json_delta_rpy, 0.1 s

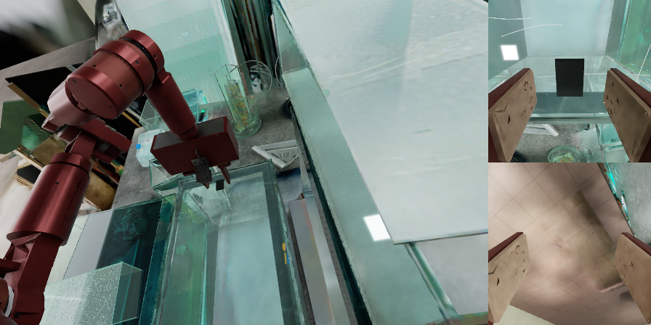R 349 -348 487, 5 -22 -97, 100 0 6, 54. L 482 334 294, 0 0 -100, -58 82 0, 41. Base. Head 34 54. Camera 311 36 678, 45 50 -74, 50 -83 -26

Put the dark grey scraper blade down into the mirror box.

{"left": {"position": {"x": -0.6, "y": -0.2, "z": -1.3}, "rotation": {"roll": 0.0, "pitch": 0.1, "yaw": -0.1}, "grip": 0.53}}
